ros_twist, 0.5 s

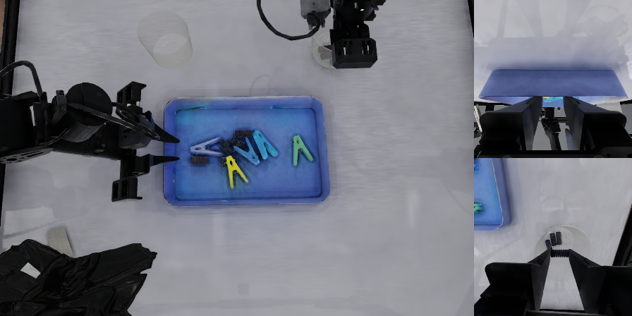R 218 -157 64, 1 1 -100, 100 0 1, 29. L 32 129 40, -2 -78 -63, 100 -2 0, 25. Camera -128 27 707, 21 -1 -98, -3 -100 0

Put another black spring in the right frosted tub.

right_twist: {linear: {x: -0.002, y: -0.004, z: -0.014}, angular: {x: 0.00, y: 0.00, z: 0.00}}
right_gripper: {position: 0.000}
left_twist: {linear: {x: 0.000, y: 0.001, z: -0.001}, angular: {x: 0.01, y: 0.00, z: 0.00}}
left_gripper: {position: 0.024}
